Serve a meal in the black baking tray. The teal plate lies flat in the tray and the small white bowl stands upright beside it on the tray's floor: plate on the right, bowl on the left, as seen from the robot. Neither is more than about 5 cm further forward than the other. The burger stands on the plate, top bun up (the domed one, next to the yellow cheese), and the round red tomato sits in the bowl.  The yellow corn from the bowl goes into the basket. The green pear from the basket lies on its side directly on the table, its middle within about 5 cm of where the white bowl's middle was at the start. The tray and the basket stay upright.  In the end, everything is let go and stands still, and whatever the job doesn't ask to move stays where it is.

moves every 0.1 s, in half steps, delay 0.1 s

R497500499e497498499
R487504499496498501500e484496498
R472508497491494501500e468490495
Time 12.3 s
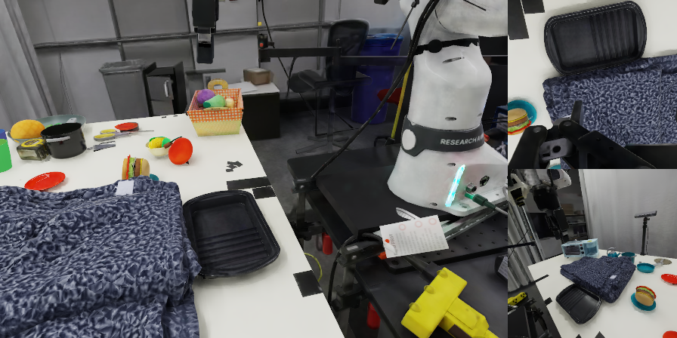C528 R482524379490599491508492401088e602424392

R452514496486492504500e445484493
R428518500482490505500e418480490
R405526508480488506500e395478486
R386534521479488509500e371478483
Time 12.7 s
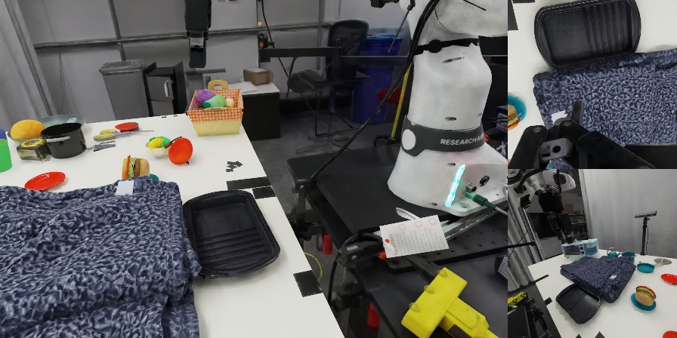C528 R476526378488598483513484402088e596422392

R370546536482488512500e352484484
R361560552484490516500e340492484
R356572569488492518500e330502486
R357586588492494520500e325514490
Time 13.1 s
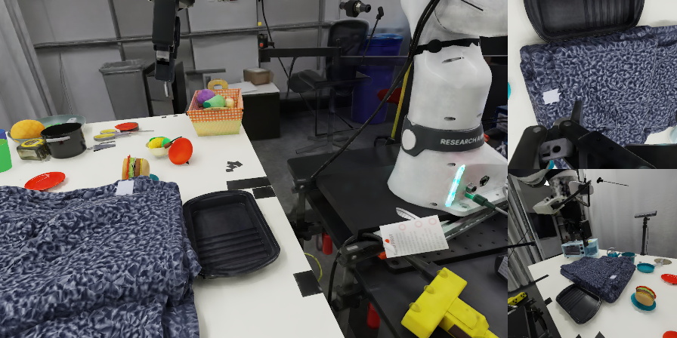C528 R462532382483595473518476405088e581421390

R359596606500496522500e322526494
R368608622504498521500e325538497
R380616633512498521500e330550501
R395620642515500519500e339558504
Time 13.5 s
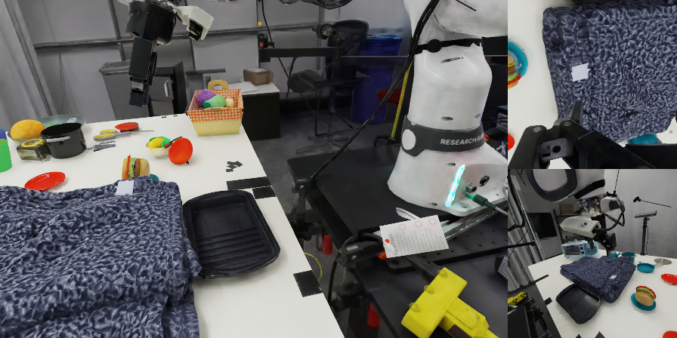C528 R444547399473592472522477405088e556424389

R412620645521500517500e350566506
R430616643523500513500e366570508
R445608638525500512500e381570510
R458596624524498508500e399568510
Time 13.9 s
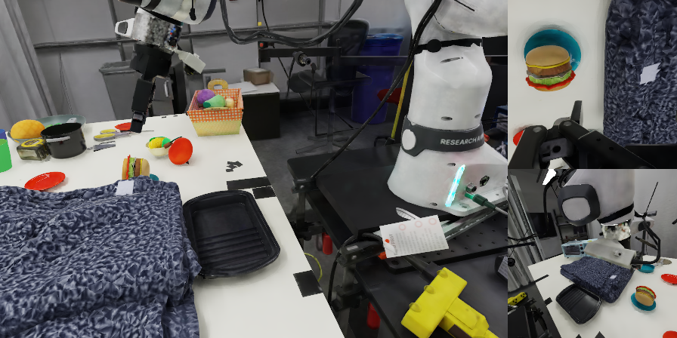C528 R436565419467592481522488403088e538432390

R467582609522498507500e416562511
R474562587519498507500e436550509
R477540563513500506500e454538507
R478518539509500506500e473522503
